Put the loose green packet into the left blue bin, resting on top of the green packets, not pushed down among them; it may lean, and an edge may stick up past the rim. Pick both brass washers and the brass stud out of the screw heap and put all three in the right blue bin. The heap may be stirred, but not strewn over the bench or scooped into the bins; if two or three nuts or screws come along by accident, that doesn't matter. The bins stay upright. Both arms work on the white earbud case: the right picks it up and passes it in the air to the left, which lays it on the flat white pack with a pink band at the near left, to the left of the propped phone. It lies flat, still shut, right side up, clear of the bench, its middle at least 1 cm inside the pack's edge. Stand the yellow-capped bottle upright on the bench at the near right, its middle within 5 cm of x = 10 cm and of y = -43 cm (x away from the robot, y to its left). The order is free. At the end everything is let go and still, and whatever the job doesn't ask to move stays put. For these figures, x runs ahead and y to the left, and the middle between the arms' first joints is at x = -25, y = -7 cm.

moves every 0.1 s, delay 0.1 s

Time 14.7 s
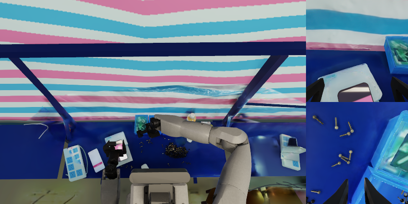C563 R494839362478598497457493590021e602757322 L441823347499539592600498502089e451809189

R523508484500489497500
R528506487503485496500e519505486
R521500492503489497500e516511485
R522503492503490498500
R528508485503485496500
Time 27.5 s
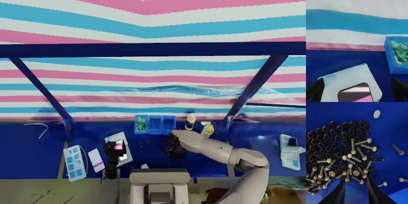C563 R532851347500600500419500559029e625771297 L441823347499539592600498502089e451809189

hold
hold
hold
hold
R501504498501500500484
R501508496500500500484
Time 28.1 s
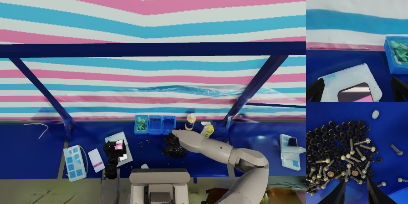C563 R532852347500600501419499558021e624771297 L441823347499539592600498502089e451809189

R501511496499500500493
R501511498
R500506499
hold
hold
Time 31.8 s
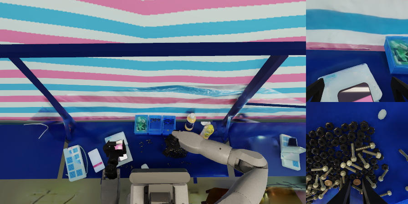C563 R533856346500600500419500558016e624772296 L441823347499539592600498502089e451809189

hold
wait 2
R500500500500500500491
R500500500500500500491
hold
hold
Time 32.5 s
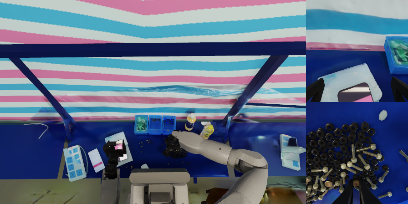C563 R533856346500600500419499558008e624772296 L441823347499539592600498502089e451809189

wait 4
R500493500
R500485500
R500472501
R501463502
R500472506
R501487505
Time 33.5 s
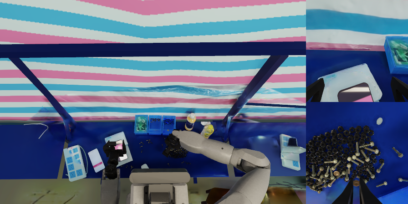C563 R532846346499600501418499557008e626770296 L441823347499539592600498502089e451809189

R501497502
R501501498
hold
hold
R499493513500502500500
R496486527500504500500
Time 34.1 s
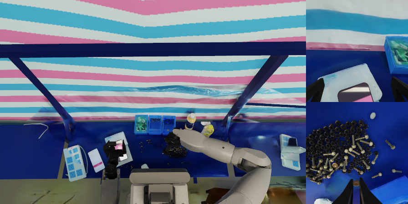C563 R532845346500600500418499558008e626768297 L441823347499539592600498502089e451809189

R495486528501504500500
R492486533502504500500
R493491534500505500500
R493493534500505500500
R492495535501504500500
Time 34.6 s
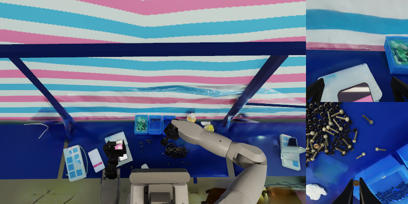C563 R530841360500600500423500564008e620768303 L441823347499539592600498502089e451809189

R492497538501505500500
R492499535500504500500
R493510525500502500500
R495522517501502500500
R497529509
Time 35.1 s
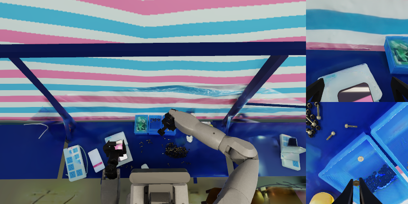C563 R527843377500600501429499570008e611769309 L441823347499539592600498502089e451809189

R499533500
R500521497
R499507499
R499499502500499501514
R499497504501499501514
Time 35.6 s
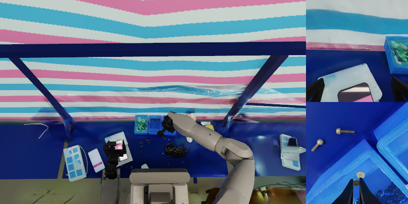C563 R528854375501600499429501570010e608773309 L441823347499539592600498502089e451809189

R499498504501500500509
R499498503
R500498502
R500498501
R500487501
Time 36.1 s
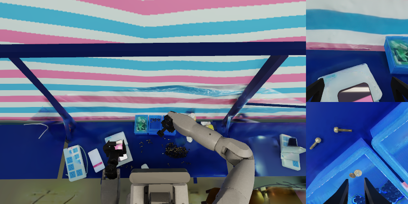C563 R527853375500600500428500570021e609772309 L441823347499539592600498502089e451809189

R501476501
R500466502
R501463503
R502478501
R501493499
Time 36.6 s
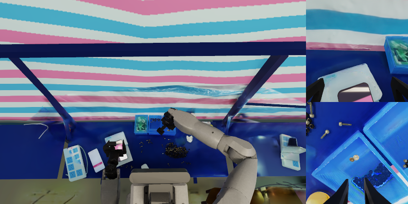C563 R527840377500600501428499570021e611769310 L441823347499539592600498502089e451809189

R501500498
R501503496
R501503497
R501503497
R501502498
hold
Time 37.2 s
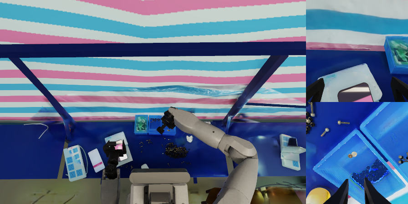C563 R526839377500600501428499570021e612768310 L441823347499539592600498502089e451809189

hold
hold
R504501485500498500509
R507501470500497500509
R507502472500498500505
R508504473500498500500
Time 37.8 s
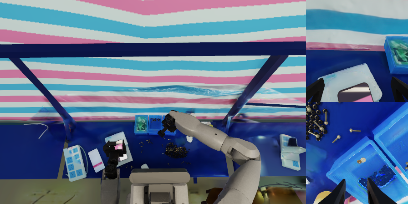C563 R529840368500600500427500568029e616768307 L441823347499539592600498502089e451809189

R509504471501497500500
R508503469501496500500
R512510471500497500500
R513515472500497500500
R514515475501497500500
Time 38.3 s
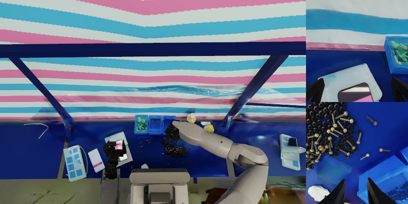C563 R533843354500600500423500564029e624768300 L441823347499539592600498502089e451809189

R514512476
R512507480500498500500
R510505484500498500500
R507503489501498501500
R506503490
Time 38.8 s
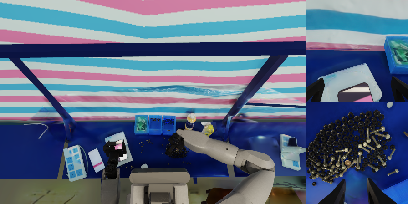C563 R539847344500600500422500562029e630767293 L441823347499539592600498502089e451809189

R504503492501498500500
R502504496
R499505500
R498507502
R498508501
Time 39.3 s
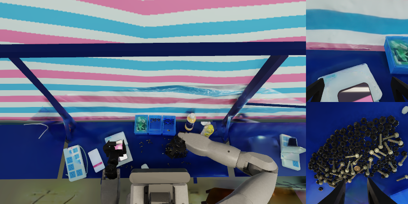C563 R541849341500600500421500561029e632767291 L441823347499539592600498502089e451809189

R499508501
R498505501
R498502502
R498500503
R498500503
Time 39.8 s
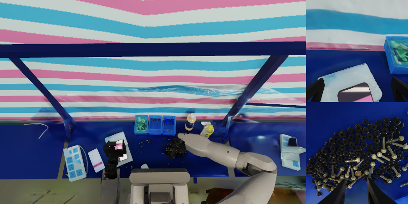C563 R541852341500600500421500561029e632768291 L441823347499539592600498502089e451809189

R498500503
R499499502
R499499501
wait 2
R498501497500500500485
R497502493500500500485
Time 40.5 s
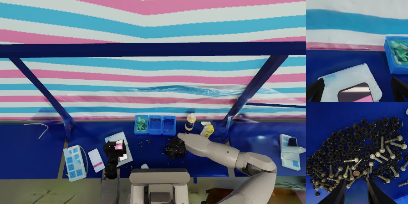C563 R540852342500600501421500561025e631768291 L441823347499539592600498502089e451809189

R498505494500500500493
R499508495
R500510498
R500510499
R501507499
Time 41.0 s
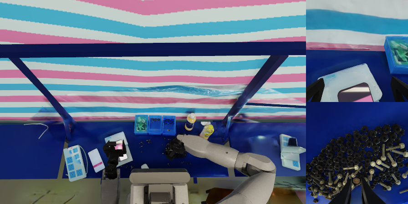C563 R539854340500600501420499560013e631769290 L441823347499539592600498502089e451809189

R501504498
R500501499
hold
R501501499500500500536
R501501499500500500536
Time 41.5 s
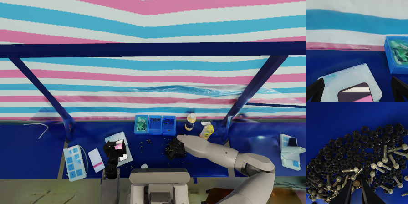C563 R539855340500600501420499561020e631770290 L441823347499539592600498502089e451809189

R501501498499500500522
hold
hold
hold
hold
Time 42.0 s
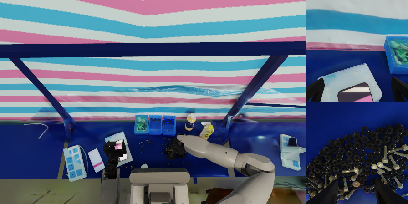C563 R539855340500600501420499560049e631770290 L441823347499539592600498502089e451809189

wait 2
R500495500
R500489500
R502488504501500500484
R503489507501500500484
R502493507501501500492
R501495505
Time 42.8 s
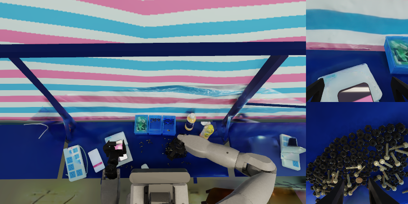C563 R540853340500600500420500560032e632769290 L441823347499539592600498502089e451809189

R500497502
R500497502
R500498502
R501498502
R500498501
R500498501
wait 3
R499504500500500500483
R499507500500500500483
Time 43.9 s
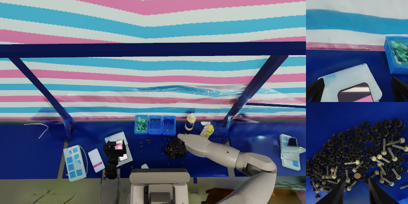C563 R540852341500600501420500561023e632769290 L441823347499539592600498502089e451809189

R499507499500500500492
R499508499
R498510499
R499511499
R499509498
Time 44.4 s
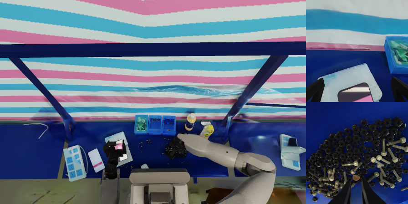C563 R540855342500600501421499561014e631769290 L441823347499539592600498502089e451809189

R499506498
R499504499
R500503500
R500503500
R500502499
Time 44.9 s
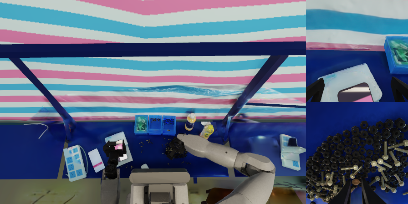C563 R540856341500600501421499561014e631770290 L441823347499539592600498502089e451809189

hold
hold
hold
hold
R500500500500500500493
R500500500500500500493
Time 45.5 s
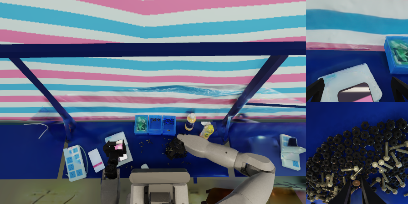C563 R540856341500600501421499561010e631770290 L441823347499539592600498502089e451809189

hold
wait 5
R500493500
R500485500
R500472501
R501463501
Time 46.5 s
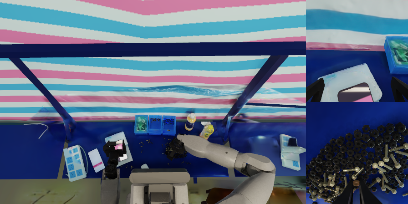C563 R540853339500600499420500560008e631769290 L441823347499539592600498502089e451809189

R501473505
R502488505
R502497501
R502500498
hold
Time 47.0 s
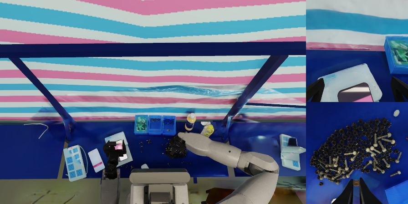C563 R539845341499600501420499560008e632766292 L441823347499539592600498502089e451809189

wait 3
R496494514500504500500
R492489527500509500500
R491489526501507500500
R488488528502507501500
R488490530500510500500
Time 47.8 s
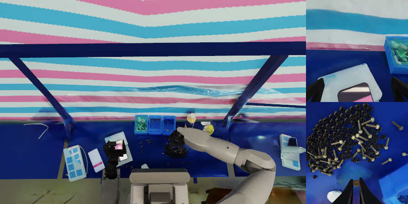C563 R537841350500600501428499569008e628767296 L441823347499539592600498502089e451809189

R490493529500509500500
R486494532501509501500
R486495536501510501500
R489498532501509500500
R487500531500509500500
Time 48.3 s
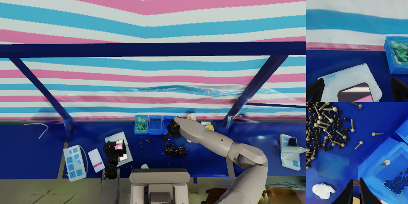C563 R533841365500600501441500581008e620769302 L441823347499539592600498502089e451809189

R486501533500511500500
R488501530501509500500
R490511518501504501500
R494523510
R498530505
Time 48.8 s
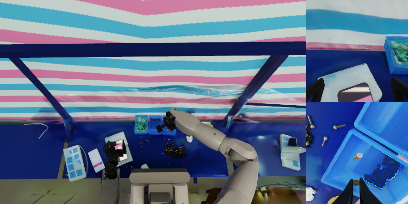C563 R529843376500600501451499587008e612771307 L441823347499539592600498502089e451809189

R499532498
R498520497
R497507499
R498500502501500500514
R498498503501500500514
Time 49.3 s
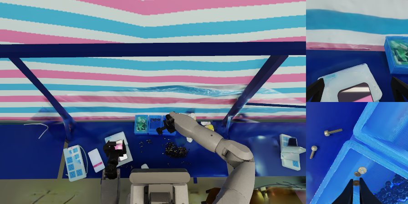C563 R529853375500600499452501588011e609775306 L441823347499539592600498502089e451809189

R498498503501500500509
R498498502
R499499502
hold
R500487501
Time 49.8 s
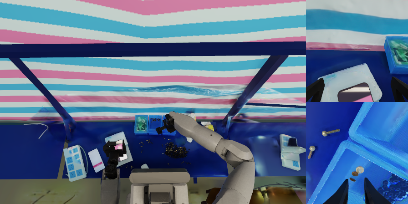C563 R529853375500600500452500588021e609774307 L441823347499539592600498502089e451809189

R500475500
R500466501
R502464503
R503479501
R502494499
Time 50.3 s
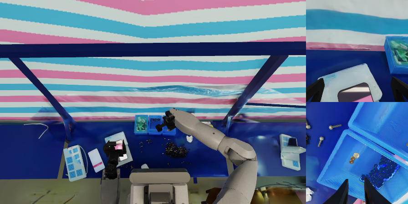C563 R528840377500600501452499588021e611771308 L441823347499539592600498502089e451809189

R501502497
R501504495
R501502497
R501501499
hold
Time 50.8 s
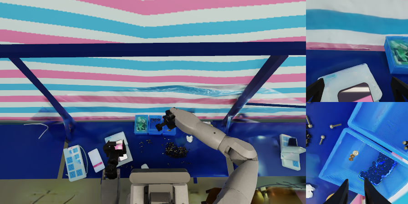C563 R528839377500600501452499588021e613771307 L441823347499539592600498502089e451809189

hold
R494499489500505505540
R488498478501509510540
R486499469501512513540
R486501466500513513531
R485503465500513513519
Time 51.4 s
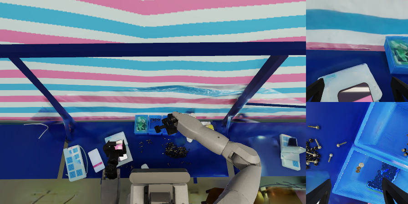C563 R523838369486599503466492594073e616774301 L441823347499539592600498502089e451809189

R484503465501513514506
R483503464501513514500
R483504463500513514500
R482505461500514515500e503531448
R481505460500515515500e500534442
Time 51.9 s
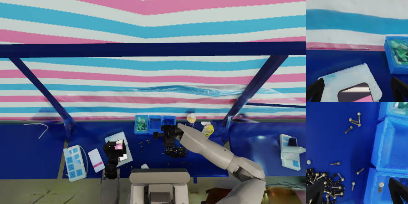C563 R516837355465593511490485598085e622784284 L441823347499539592600498502089e451809189

R479505458501517517500e497536434
R476505454501518519500e493537425
R474505449501520521500e489539415
R472504446501522523500e484539405
R471504442501525525500e479538394
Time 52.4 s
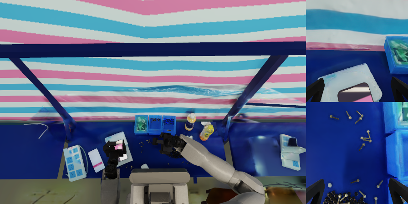C563 R510838344452585519509483598085e621794266 L441823347499539592600498502089e451809189

R470504439501527527500e474536383
R468503435501529528500e468533373
R467503432501531530500e462529363
R468502430501532531500e458523358
R470501432501533531500e456517359
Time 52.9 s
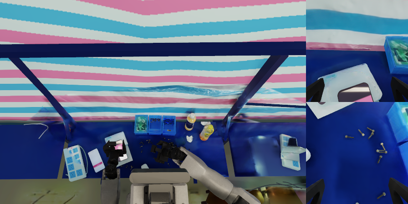C563 R501840331440574529528485595085e616802244 L441823347499539592600498502089e451809189

R473500435500532529500e457511365
R477503440500530526500e459506375
R481504446499527523500e463502388
R485505452499524520500e467498403
R488506459499520516500e472496418
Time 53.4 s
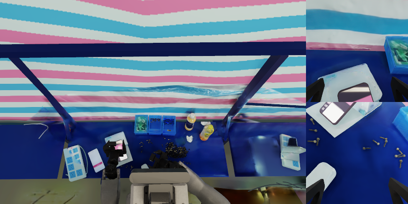C563 R495841319433561541546492588085e609805221 L441823347499539592600498502089e451809189

R491506466499516512500e477495435
R492506473499512509500e482495451
R493505480499508506500e487496468
R495504489499504503500
R498500499
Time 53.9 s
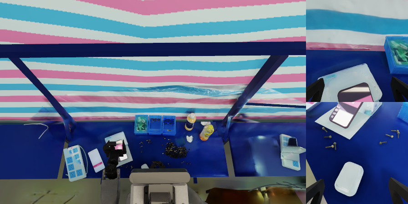C563 R491843308433554550560500580085e603804202 L441823347499539592600498502089e451809189

R501499502
R501499503
R501499503
R501498503
R501498503
R500499502
hold
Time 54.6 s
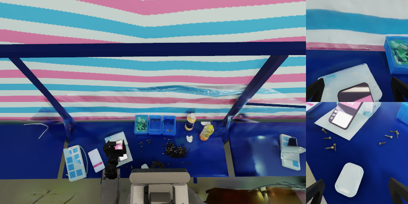C563 R491843309433554551561499580085e602805202 L441823347499539592600498502089e451809189

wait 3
R497511502
R494522504
R493527505
R493523505
R494516505
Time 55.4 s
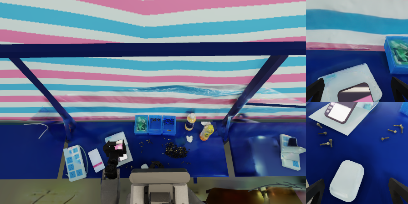C563 R490851310433553552561500579085e599806203 L441823347499539592600498502089e451809189

R496511505
R502505508
R507502511
R506500508500500501460
R503501504500500500460
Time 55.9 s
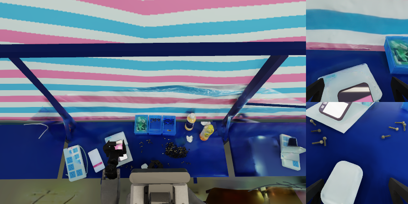C563 R489854313433553552561499579078e597807205 L441823347499539592600498502089e451809189

R501501500500499500460
R501501500500499500480
R501502499500499500490
R500501499500500500490
R500501500499500500490
